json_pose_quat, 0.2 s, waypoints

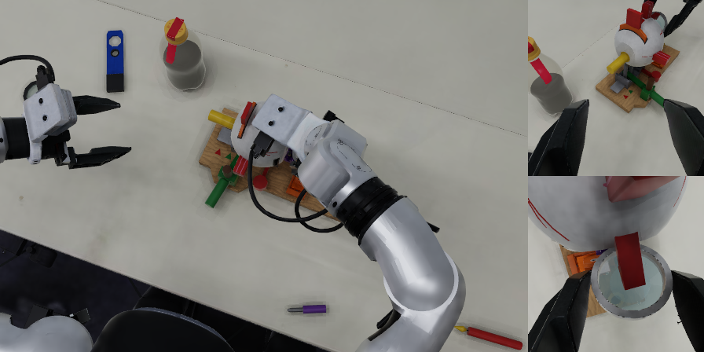R 351 -33 103, 25 20 -95, 95 -26 19, 54. L 277 200 178, 50 -75 -43, -83 -56 2, 54. Camera 84 -55 941, 24 8 -97, 31 -95 0
{"right": {"position": [0.351, -0.033, 0.103], "rotation": [0.002, -0.777, -0.608, -0.162], "gripper": 0.054}, "left": {"position": [0.277, 0.200, 0.178], "rotation": [0.257, 0.751, -0.390, 0.467], "gripper": 0.054}}

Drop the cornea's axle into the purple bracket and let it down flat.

{"right": {"position": [0.346, -0.033, 0.104], "rotation": [0.006, -0.779, -0.607, -0.157], "gripper": 0.012}, "left": {"position": [0.276, 0.200, 0.178], "rotation": [0.257, 0.751, -0.392, 0.465], "gripper": 0.055}}
